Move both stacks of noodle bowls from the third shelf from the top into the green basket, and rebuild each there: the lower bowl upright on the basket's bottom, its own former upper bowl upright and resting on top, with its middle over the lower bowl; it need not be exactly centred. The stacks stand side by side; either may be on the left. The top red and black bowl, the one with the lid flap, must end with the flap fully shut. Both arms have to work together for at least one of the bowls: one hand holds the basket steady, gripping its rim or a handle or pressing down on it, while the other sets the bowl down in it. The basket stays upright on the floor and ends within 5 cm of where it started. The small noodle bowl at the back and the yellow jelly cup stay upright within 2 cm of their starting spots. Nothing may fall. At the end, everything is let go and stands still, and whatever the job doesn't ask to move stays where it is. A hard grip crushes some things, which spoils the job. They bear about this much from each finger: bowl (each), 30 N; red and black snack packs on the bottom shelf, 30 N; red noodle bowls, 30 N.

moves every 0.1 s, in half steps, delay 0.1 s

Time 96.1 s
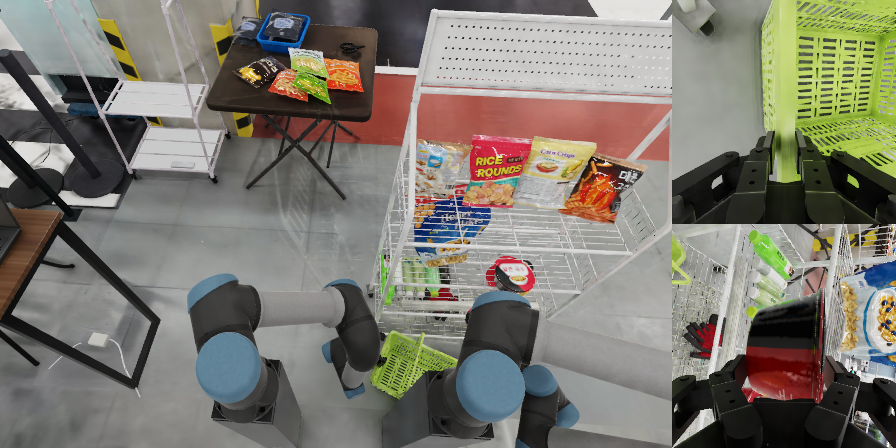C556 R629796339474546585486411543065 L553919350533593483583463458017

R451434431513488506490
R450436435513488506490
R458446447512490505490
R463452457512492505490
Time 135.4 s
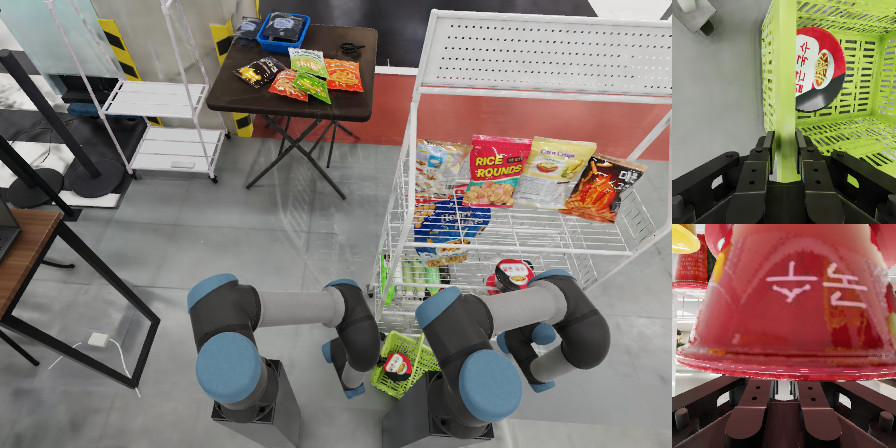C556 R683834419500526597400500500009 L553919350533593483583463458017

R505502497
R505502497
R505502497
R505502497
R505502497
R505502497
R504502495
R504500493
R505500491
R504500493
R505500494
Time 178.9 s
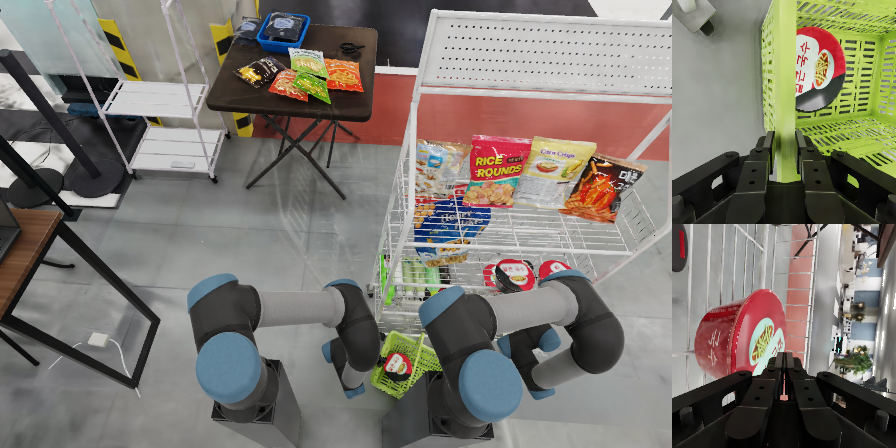C556 R679844412488536593496407535001 L553919350533593483583463458017

R499504502
R500504500
R498504499500500500514
R497506497500500500506
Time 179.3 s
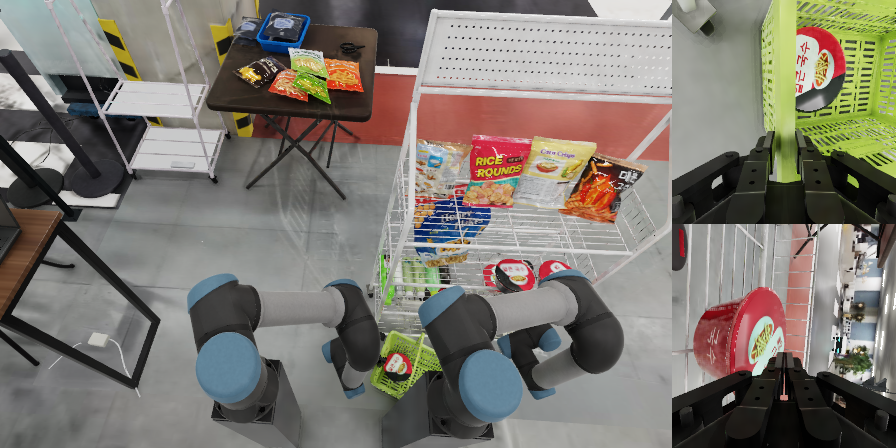C556 R679844412488536593495407535001 L553919350533593483583463458017

R497508497500500500506
R496510499
R494510498499500502507
R495510496499500502507
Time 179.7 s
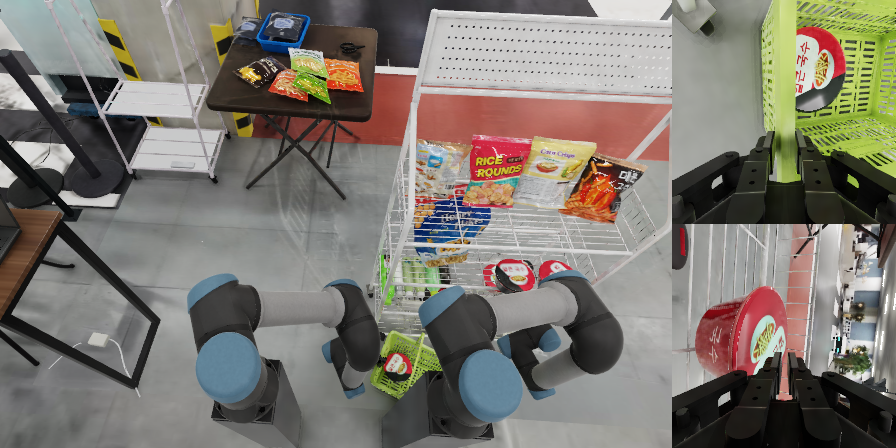C556 R680845412488536593495407535008 L553919350533593483583463458017

R494510495499500502513
R495510496500500500507
R494512498500500500506
R494512498500500500507
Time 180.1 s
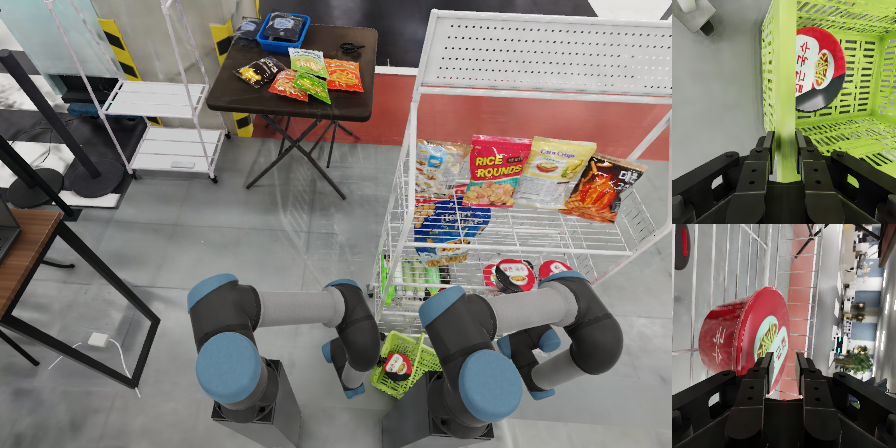C556 R680846412488536593495407535021 L553919350533593483583463458017

R494510498499500502507
R495510496499500502506
R495512496499500502507
R497512497500500500506
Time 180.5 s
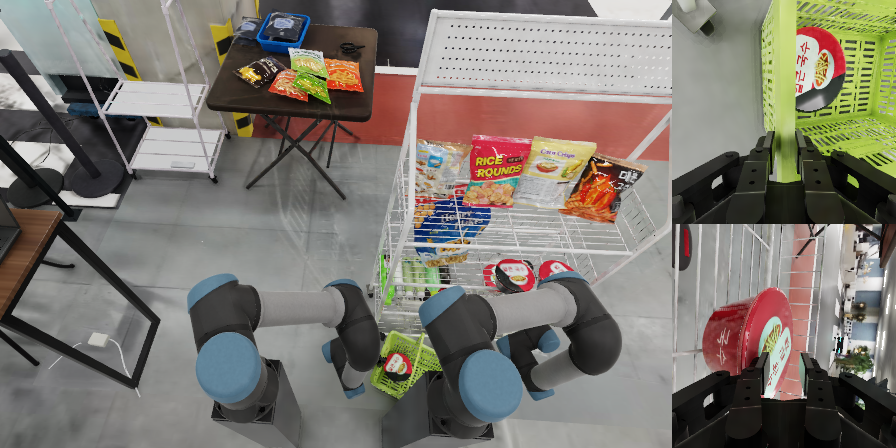C556 R680847412488536592495407536028 L553919350533593483583463458017

R500500500500500500506
R500500500
hold
R497504500
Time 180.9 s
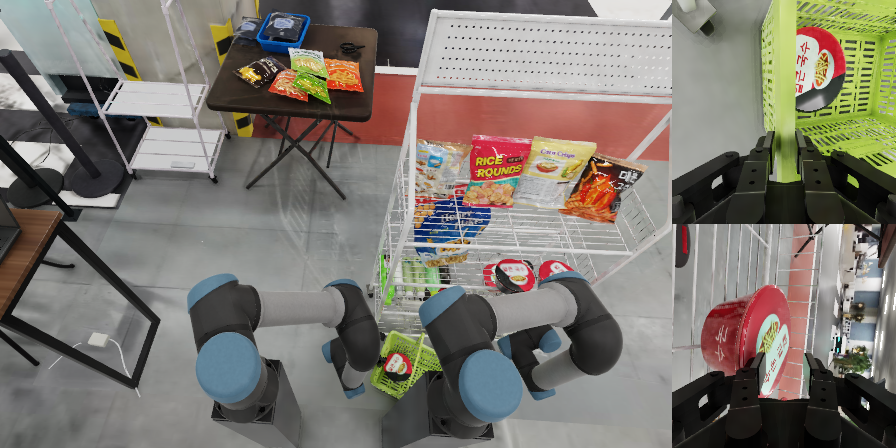C556 R680846412488536593494407535034 L553919350533593483583463458017

R497504500
R497504500
R496498492500500500491
R497494482500500500491
R497492472500500500483
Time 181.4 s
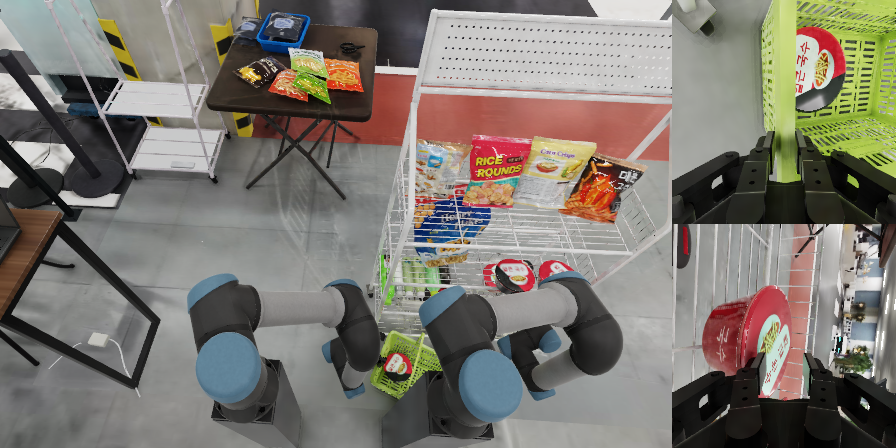C556 R680846411488536593495407535029 L553919350533593483583463458017

R500494472500500500492
R501496470500500500483
R501498470500502500491
R500502469498502499485
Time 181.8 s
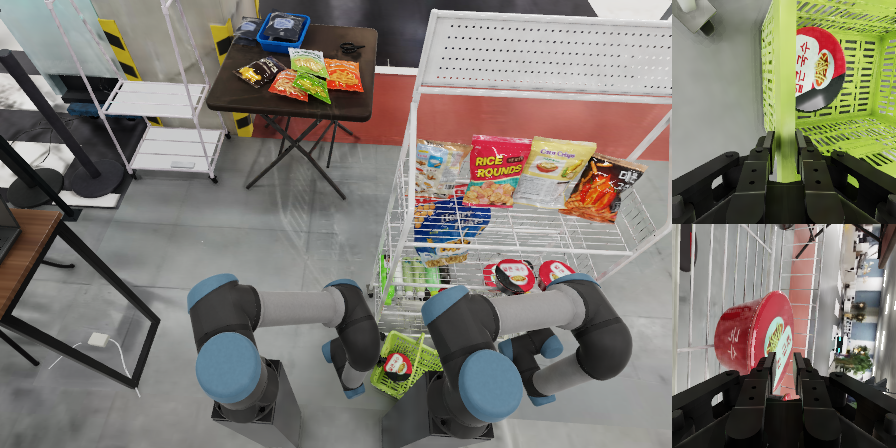C556 R680845405488536592495407536007 L553919350533593483583463458017

R500504469498502499495
R500508472498504499495
R500510472497506500500
R498516475494506501500
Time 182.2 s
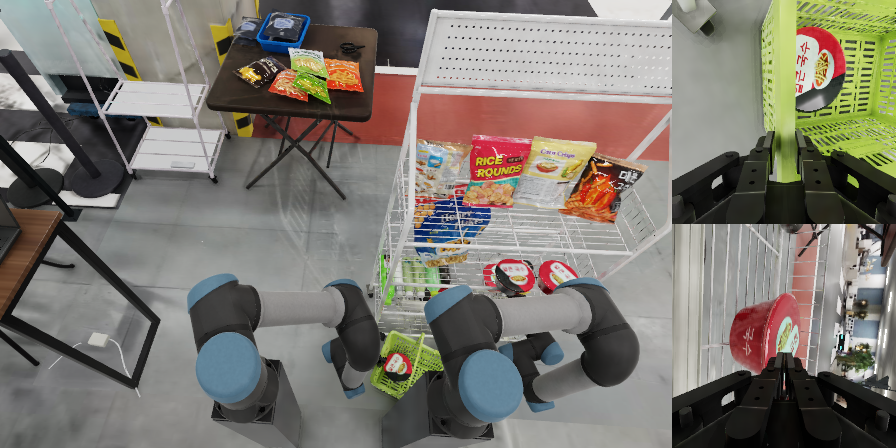C556 R680846401490537592495407537002 L553919350533593483583463458017

R493522476494506501500
R494526485493508499498
R492530488493508499498
R494534492492508501498
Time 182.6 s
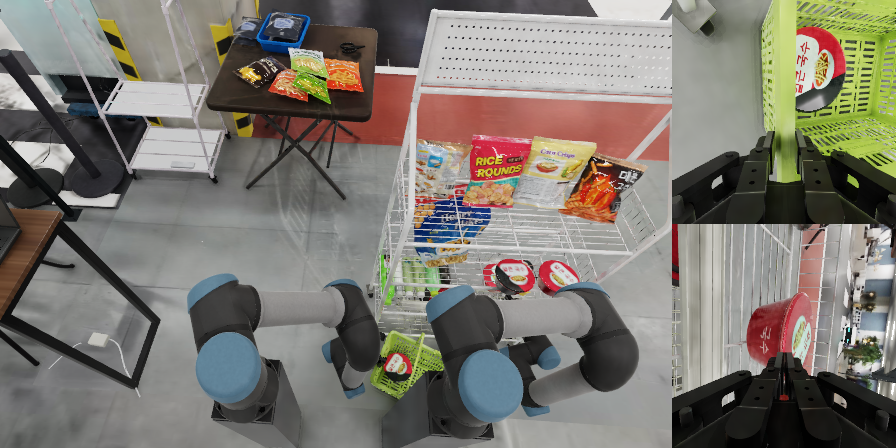C556 R679850397495541591497409541002 L553919350533593483583463458017

R491534495493506502498
R493524499496504502498
R492522501496502502498
R493522502494502501498
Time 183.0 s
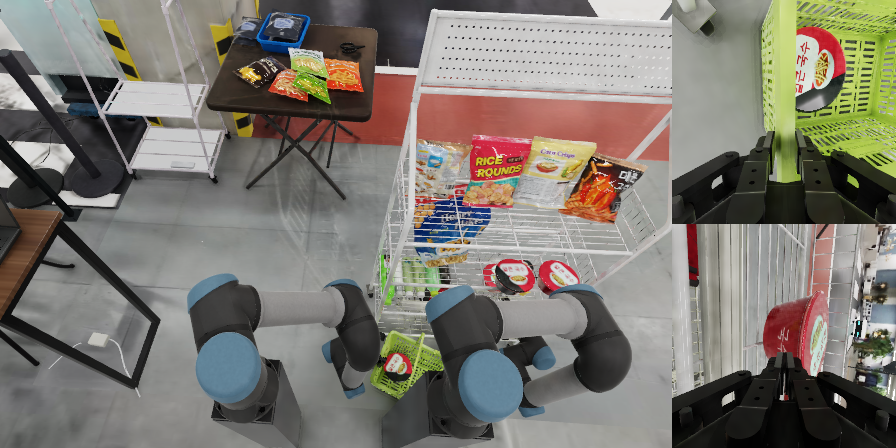C556 R679854396497544590498410544002 L553919350533593483583463458017

R492524504494502501498
R491522505494502501498
R492520506
R492520506497500500498
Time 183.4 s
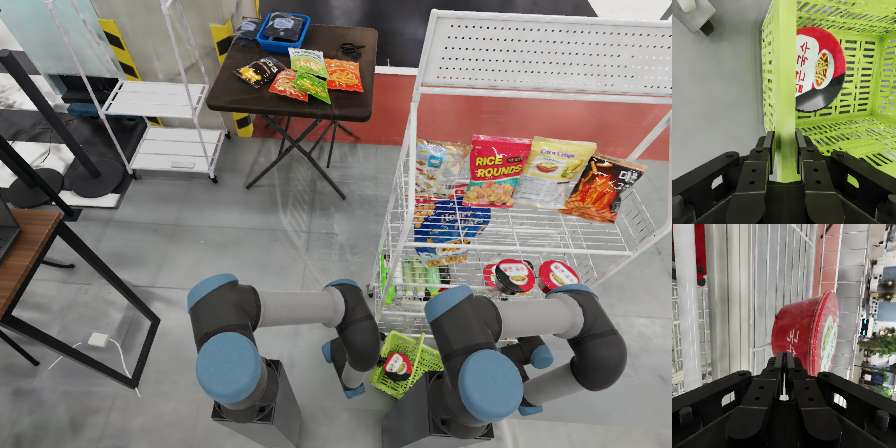C556 R679857397498547588499412547002 L553919350533593483583463458017

R492518506497500500498
R491516508
R492512509
R492510509497500500498
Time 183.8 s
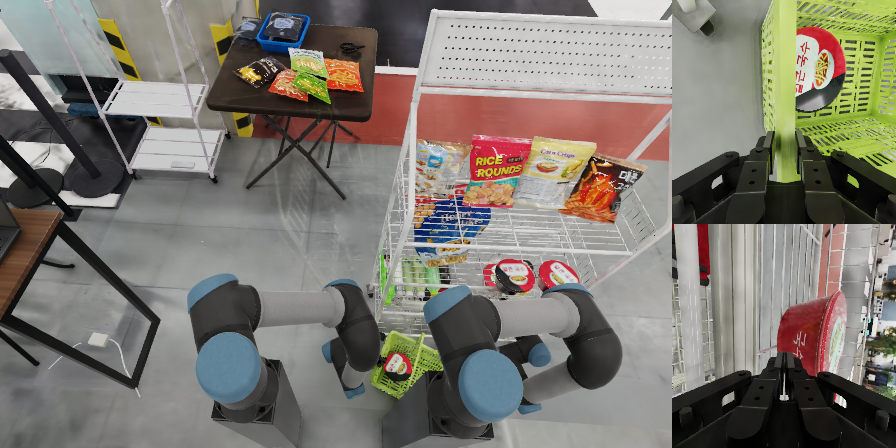C556 R678860398499548588499412548002 L553919350533593483583463458017

R494510508
R492510506
R495508506
R493508505
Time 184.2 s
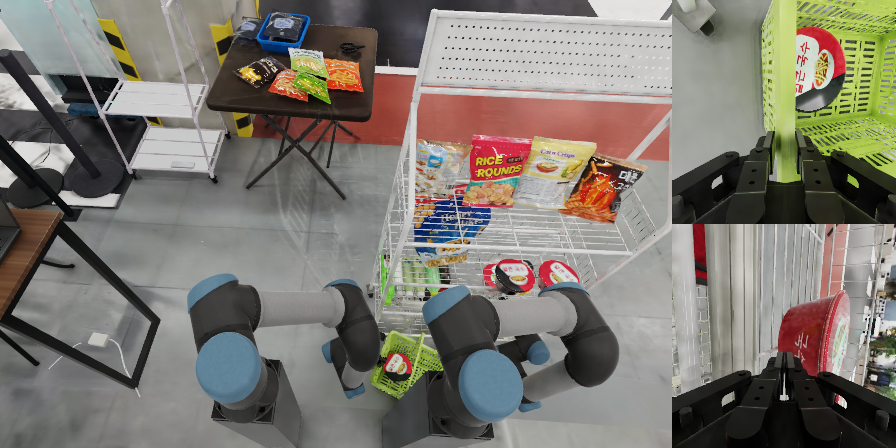C556 R678861400499549587499413549002 L553919350533593483583463458017

R495508506
R493506505
R492506506
R492506506
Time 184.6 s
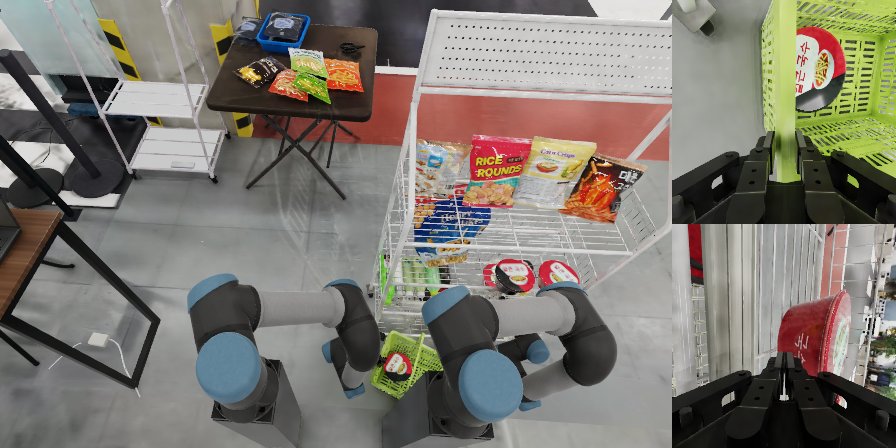C556 R678861401499549587499413549002 L553919350533593483583463458017

R492506506
R493506505
R493506505497500500498
R493506505
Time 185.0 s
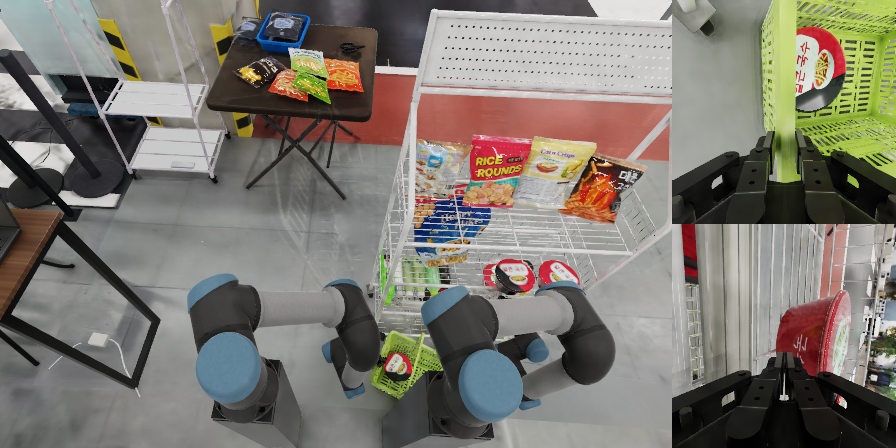C556 R678861402499549587499413549002 L553919350533593483583463458017

R493506505
R495502506
R495504506
R495504503
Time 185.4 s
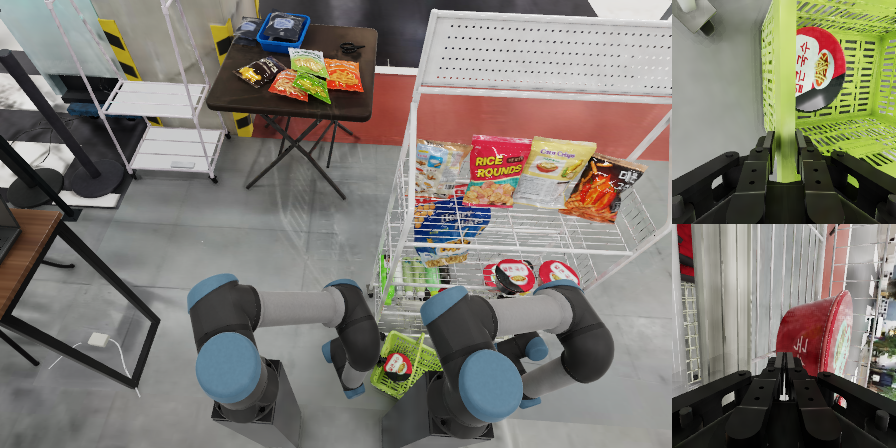C556 R678862403499550587499413550002 L553919350533593483583463458017

R496504502
R494504501
R494504501
R496504499
R496502499
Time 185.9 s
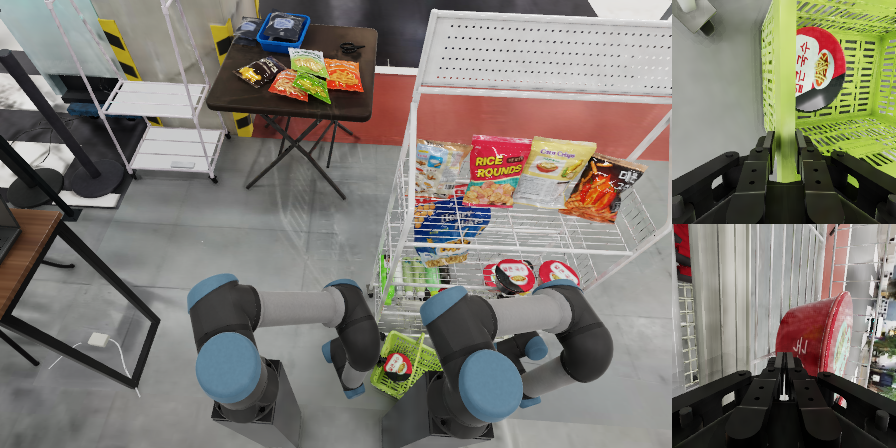C556 R678862403499550587499413550002 L553919350533593483583463458017

hold
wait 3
R499500502
R499500504
R501500506
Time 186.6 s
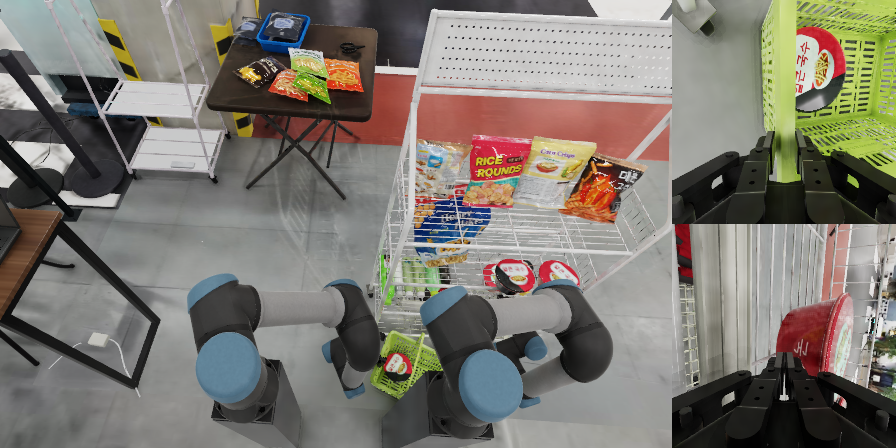C556 R678862403499550587499413550002 L553919350533593483583463458017

R501502506
R501500506
R498500506
R499500504
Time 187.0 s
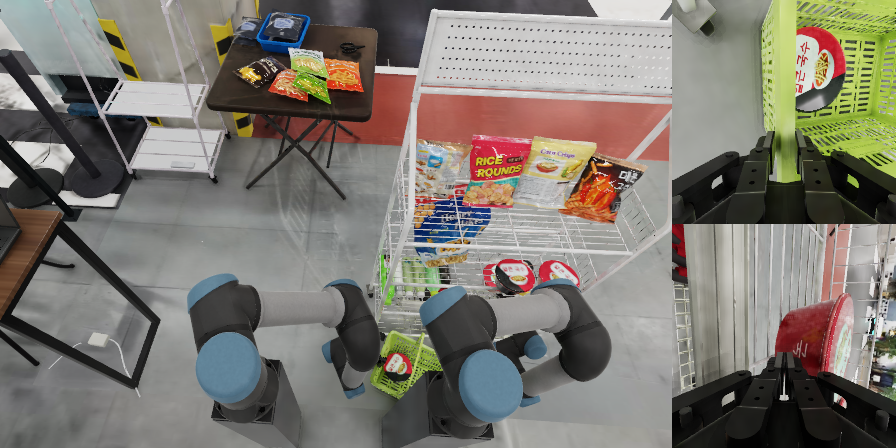C556 R677862404499550587499413550002 L553919350533593483583463458017

R502500504
R502500504
R501500506
R501500506
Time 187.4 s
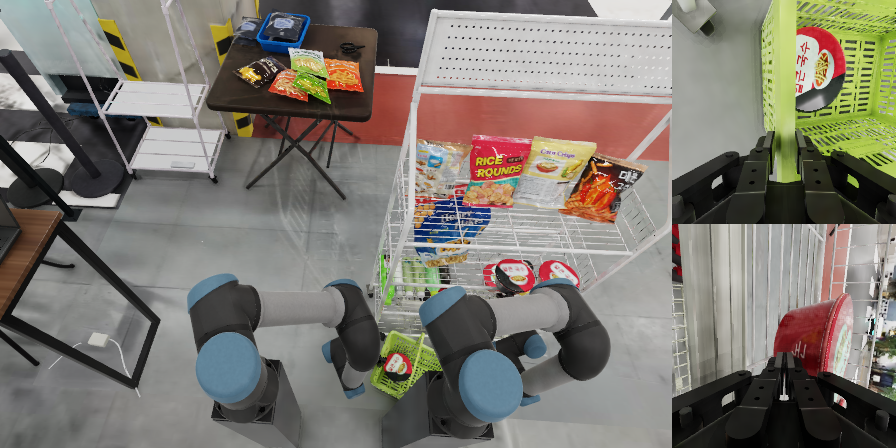C556 R677862405499550587499413550002 L553919350533593483583463458017

R501500506
R501500506
R499500507
R501500506
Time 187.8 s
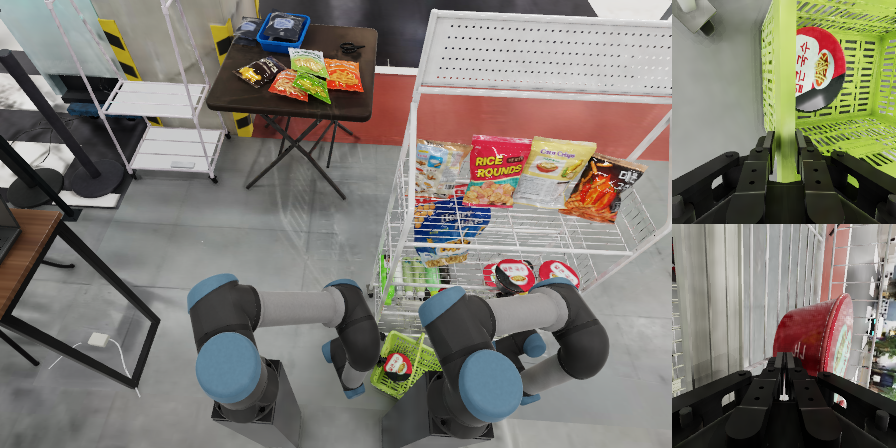C556 R677862406499550587499413550002 L553919350533593483583463458017

R501500506
R502500504
R501500506
R501500506
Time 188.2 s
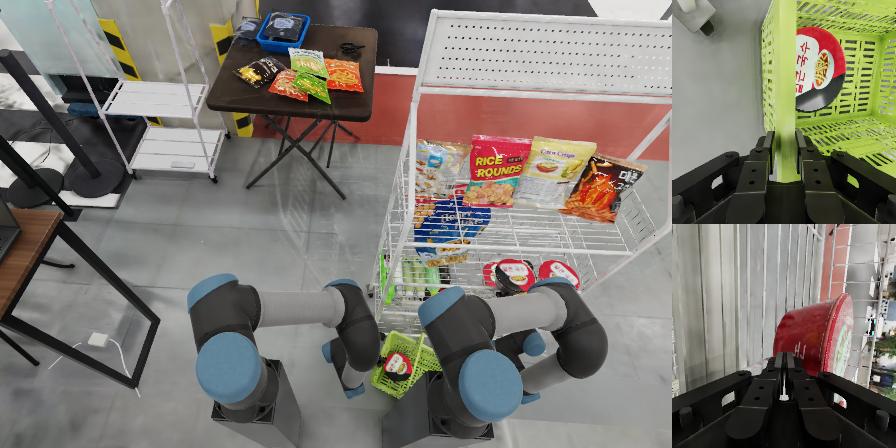C556 R678862407499550587499413550002 L553919350533593483583463458017

R499500507
R501500506
R501498506
hold
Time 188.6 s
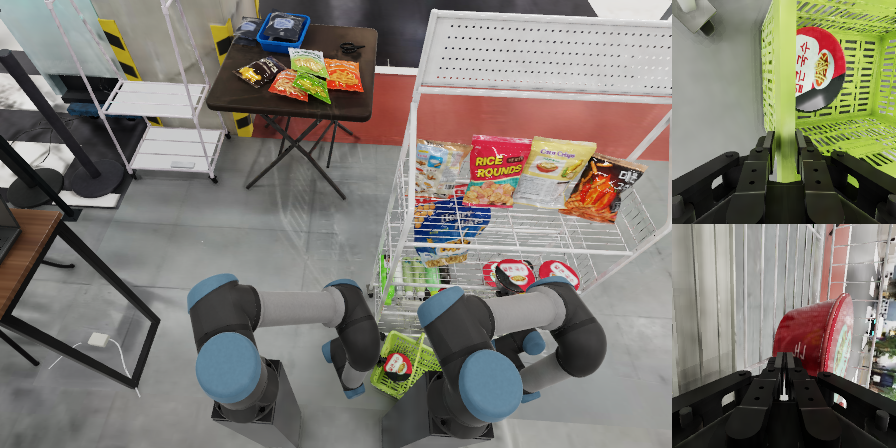C556 R677862407499550587499413550002 L553919350533593483583463458017

R501500506
R501500506
R502500507
R501498506
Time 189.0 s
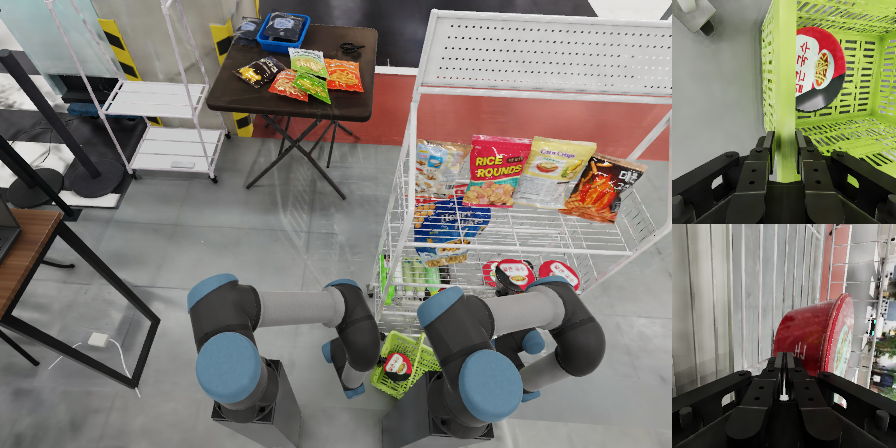C556 R677862408499550587499413550002 L553919350533593483583463458017

R501498506
R499498507
R502500504
R502500504
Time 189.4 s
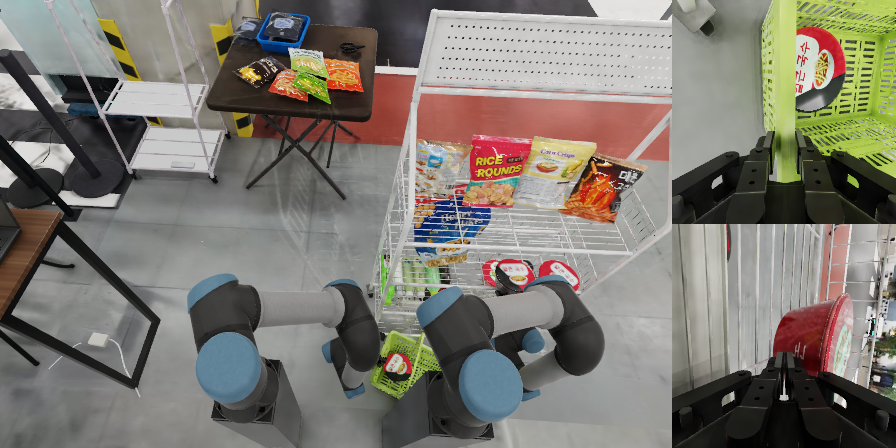C556 R677862409499550587499413550002 L553919350533593483583463458017

R502500504
R501498506
R501500506
R501500506
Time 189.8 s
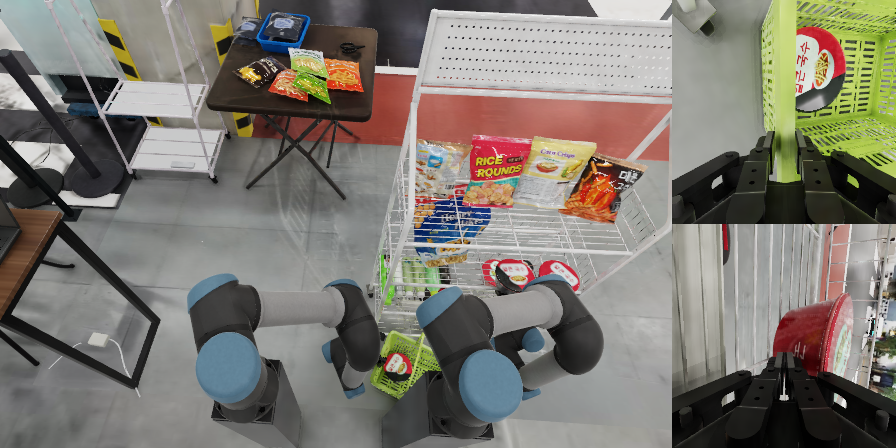C556 R677862410499550587499413550002 L553919350533593483583463458017

R501500506
R501500506
R499500504
R501500506
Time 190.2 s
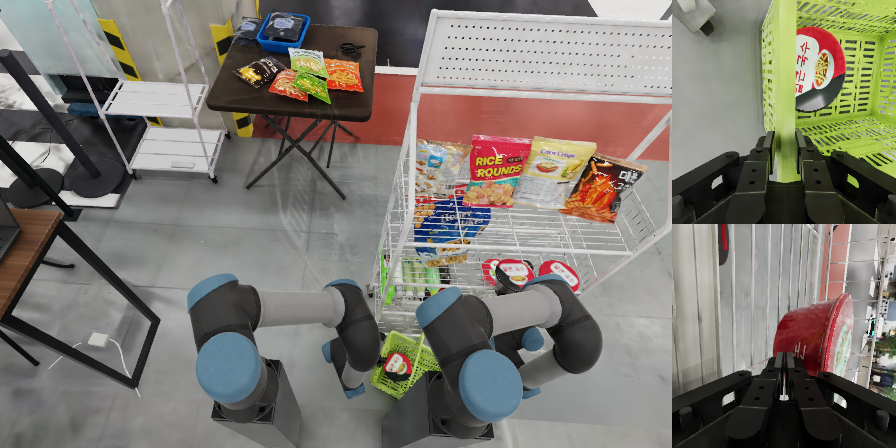C556 R677862411499550587499413550002 L553919350533593483583463458017

R499500504
R501500506
R499500504
R501498506
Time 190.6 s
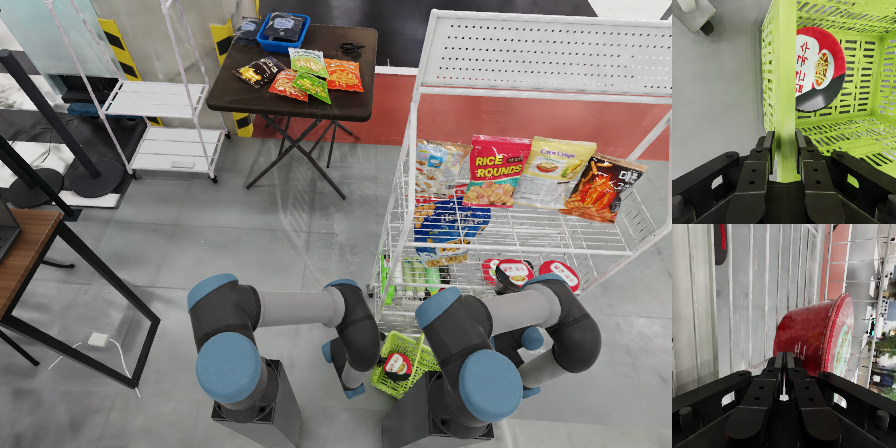C556 R677862412499550587499413550002 L553919350533593483583463458017

R499500504
R501500506
R502498504
R502498504
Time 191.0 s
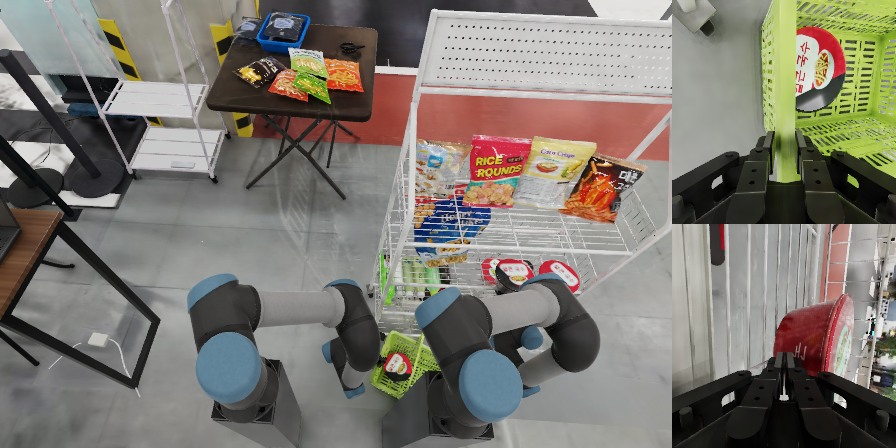C556 R677862412499550587499413550002 L553919350533593483583463458017

R502498504
R502498507
R502498507
R501498506
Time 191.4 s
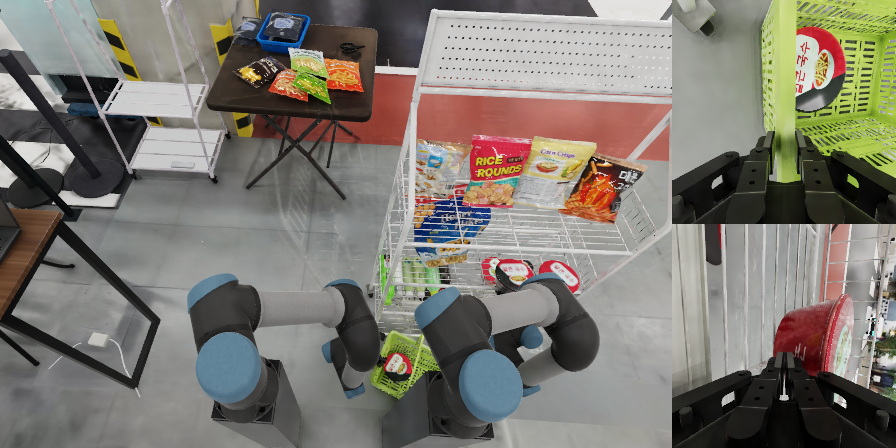C556 R677862413499550587499413550002 L553919350533593483583463458017

R502498504
R502500504
R500500500
hold
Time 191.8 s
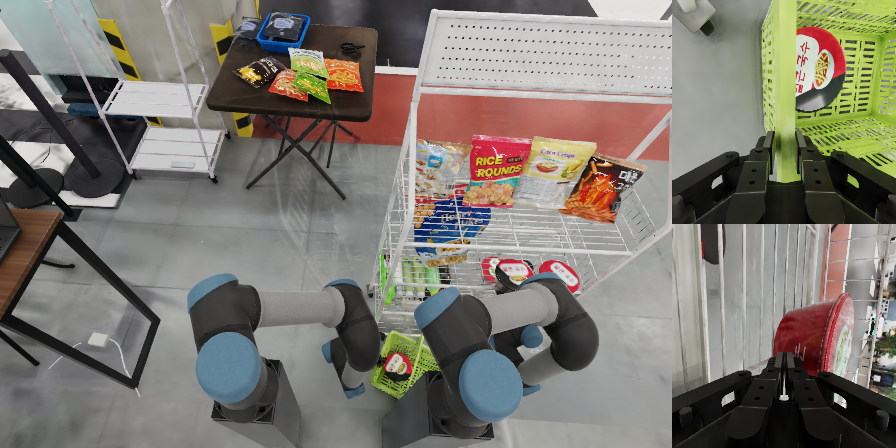C556 R677862413499550587499413550002 L553919350533593483583463458017

hold
R503498503
R503498503
hold
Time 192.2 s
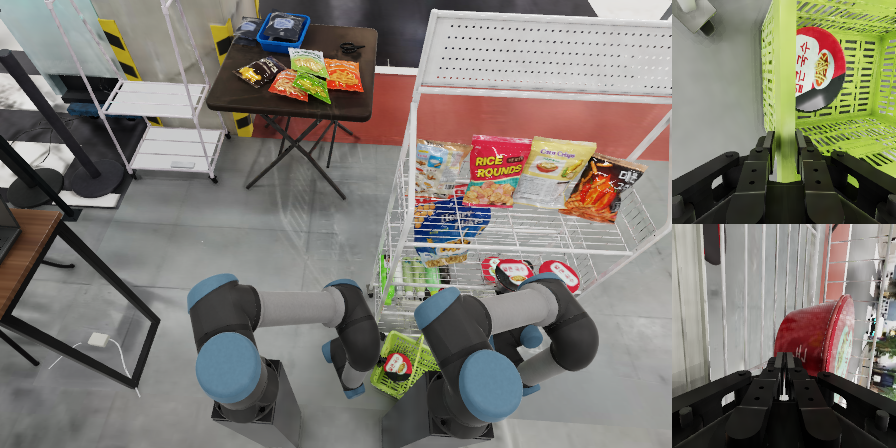C556 R677863413499550587499413550002 L553919350533593483583463458017

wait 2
R500496500
R500496500
R501494498
R506492499
